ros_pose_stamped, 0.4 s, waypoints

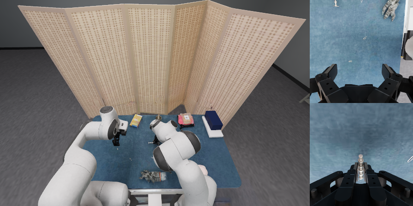R 453 11 50, -5 47 -88, -100 -8 2, 11. L 330 258 313, -2 -2 -100, -100 -3 2, 85. Camera -89 -21 1150, 69 4 -72, 6 -100 0
right_pose: {position: {x: 0.4533, y: 0.0107, z: 0.0503}, orientation: {x: -0.712, y: 0.659, z: 0.184, w: 0.159}}
right_gripper: {position: 0.0106}
left_pose: {position: {x: 0.3301, y: 0.2579, z: 0.3125}, orientation: {x: 0.716, y: -0.698, z: 0.002, w: 0.013}}
left_gripper: {position: 0.0849}

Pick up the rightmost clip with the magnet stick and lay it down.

right_pose: {position: {x: 0.4617, y: 0.0197, z: 0.0373}, orientation: {x: -0.714, y: 0.647, z: 0.198, w: 0.180}}
right_gripper: {position: 0.0003}
